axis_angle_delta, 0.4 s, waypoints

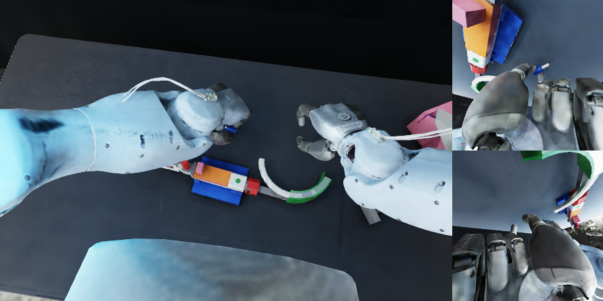R 499 -162 68, 19 27 -94, -98 14 -16, 24, tips -52 -77 197, -48 -106 197, -27 -76 98, -7 -80 92, 11 -87 83. L 507 -17 36, 0 0 -100, 92 -38 0, 12, tips -43 86 192, -44 107 194, -22 76 100, -3 78 94, 16 85 83. Camera 201 -15 773, 33 2 -94, 5 -100 0

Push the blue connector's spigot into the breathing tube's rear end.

right position: -2.8 -3.5 2.9; rotation: 0.24 0.75 -0.61 22.3; gripper: 2.6; thumb: 0.0 0.0 0.0; index: 0.0 0.1 0.0
left position: -0.4 -0.3 0.7; rotation: -0.27 0.33 0.91 9.6; gripper: 0.0; thumb: 0.0 0.0 0.0; middle: 0.0 0.0 0.0
